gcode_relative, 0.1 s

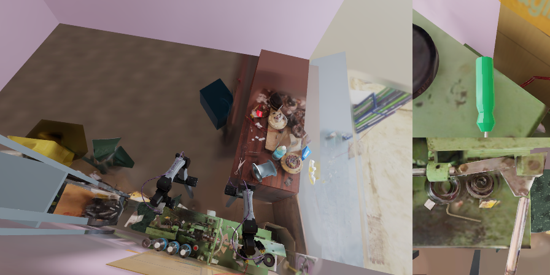R 275 -272 310, 47 0 -88, 1 -100 0, 93. L 419 363 305, 56 47 -68, 64 -77 0, 93. Camera 361 44 1713, -42 -10 -90, -23 97 0

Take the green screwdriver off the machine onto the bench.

T2 G91 G1 X1.4 Y1.7 Z-2.1 A0.1 B0.4 C0.0 S53.3
